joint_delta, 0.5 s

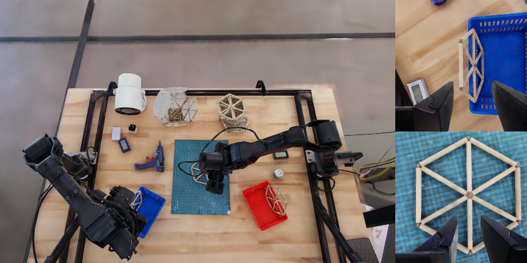R joints 3 114 70 -29 6 16, -1 -42 27, 9 33 -94, 97 -24 1, 20. L joints -47 100 81 -87 -14 -108, -158 260 148, 36 0 -93, -47 -86 -18, 33. Camera -305 15 1054, 42 0 -91, -1 -100 0

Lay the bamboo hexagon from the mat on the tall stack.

R502504470537504505498 L500500500500500500502
